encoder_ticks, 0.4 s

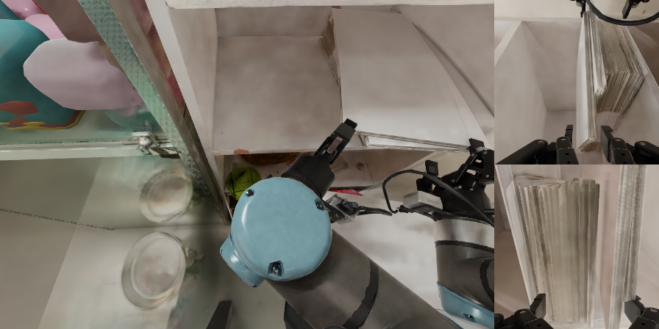R joints 61 -66 144 -78 86 -90, 529 -366 82, 91 -42 1, -1 0 100, 87. L joints 46 -66 124 -58 -270 90, 559 -103 127, 72 -69 -1, -1 0 -100, 35. Camera 346 110 410, 46 -4 -89, -5 -100 2
2747,1297,3688,1159,3031,1027,87,2569,1299,3460,1386,-1024,3073,35

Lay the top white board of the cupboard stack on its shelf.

2747,1297,3689,1158,3030,1027,87,2568,1334,3396,1415,-1025,3073,34
